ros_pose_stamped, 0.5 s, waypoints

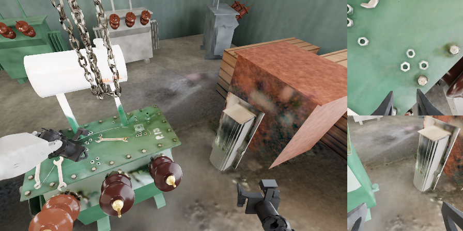R 440 -235 140, 92 2 -39, 1 -100 -2, 89. L 601 472 91, 32 -14 -94, -38 -93 1, 27. Base. Camera 158 59 775, 72 -1 -69, 0 -100 1
right_pose: {position: {x: 0.4395, y: -0.2350, z: 0.1398}, orientation: {x: -0.833, y: 0.000, z: -0.553, w: 0.011}}
right_gripper: {position: 0.0889}
left_pose: {position: {x: 0.6015, y: 0.4721, z: 0.0915}, orientation: {x: 0.967, y: -0.188, z: 0.171, w: 0.037}}
left_gripper: {position: 0.0272}
base: {forward: 0.0000, left: 0.0000, turn_left: 0.000}

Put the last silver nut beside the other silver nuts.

right_pose: {position: {x: 0.4393, y: -0.2350, z: 0.1398}, orientation: {x: -0.833, y: 0.000, z: -0.553, w: 0.011}}
left_pose: {position: {x: 0.5993, y: 0.4731, z: 0.0944}, orientation: {x: 0.967, y: -0.188, z: 0.171, w: 0.037}}
left_gripper: {position: 0.0285}
base: {forward: 0.0000, left: 0.0000, turn_left: 0.001}
